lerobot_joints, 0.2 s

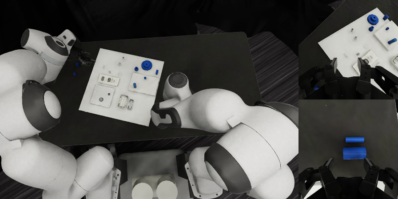R joints -10 -6 38 -168 15 162 79, 299 -112 61, -1 1 -100, -94 34 2, 65. L joints 36 16 -26 -126 -38 138 50, 563 271 136, 15 -50 -85, -83 -54 17, 46. Camera 20 7 1091, 30 -2 -95, -9 -100 -1
{"right_j1.pos": -9.8, "right_j2.pos": -6.4, "right_j3.pos": 38.4, "right_j4.pos": -168.0, "right_j5.pos": 14.8, "right_j6.pos": 161.8, "right_j7.pos": 78.9, "right_grip.pos": 77, "left_j1.pos": 36.1, "left_j2.pos": 16.4, "left_j3.pos": -25.7, "left_j4.pos": -126.4, "left_j5.pos": -38.0, "left_j6.pos": 138.2, "left_j7.pos": 50.4, "left_grip.pos": 54}

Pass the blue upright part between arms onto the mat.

{"right_j1.pos": -12.4, "right_j2.pos": -6.2, "right_j3.pos": 38.1, "right_j4.pos": -162.7, "right_j5.pos": 11.1, "right_j6.pos": 156.9, "right_j7.pos": 78.9, "right_grip.pos": 42, "left_j1.pos": 36.1, "left_j2.pos": 16.4, "left_j3.pos": -25.7, "left_j4.pos": -126.4, "left_j5.pos": -38.0, "left_j6.pos": 138.2, "left_j7.pos": 50.4, "left_grip.pos": 54}
